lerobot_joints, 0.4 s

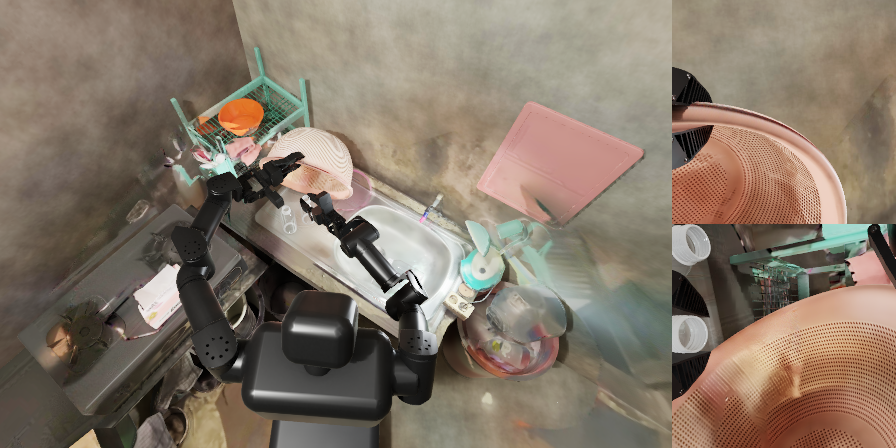R joints -49 -7 50 -71 -36 28 1, 657 124 181, 69 64 -34, 68 -73 0, 28. L joints -85 37 -93 -44 -10 -40 16, 718 138 364, 66 -75 2, 2 -1 -100, 11. Camera -122 -47 1397, 49 3 -87, 7 -100 0
{"right_j1.pos": -49.2, "right_j2.pos": -7.1, "right_j3.pos": 49.7, "right_j4.pos": -71.2, "right_j5.pos": -36.3, "right_j6.pos": 28.1, "right_j7.pos": 1.1, "right_grip.pos": 29, "left_j1.pos": -85.4, "left_j2.pos": 37.0, "left_j3.pos": -92.6, "left_j4.pos": -43.8, "left_j5.pos": -10.0, "left_j6.pos": -40.2, "left_j7.pos": 16.0, "left_grip.pos": 12}

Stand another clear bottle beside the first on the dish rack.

{"right_j1.pos": -49.6, "right_j2.pos": -6.3, "right_j3.pos": 49.9, "right_j4.pos": -69.9, "right_j5.pos": -36.0, "right_j6.pos": 27.7, "right_j7.pos": 1.3, "right_grip.pos": 0, "left_j1.pos": -85.4, "left_j2.pos": 37.0, "left_j3.pos": -92.6, "left_j4.pos": -43.8, "left_j5.pos": -10.0, "left_j6.pos": -40.2, "left_j7.pos": 16.0, "left_grip.pos": 0}
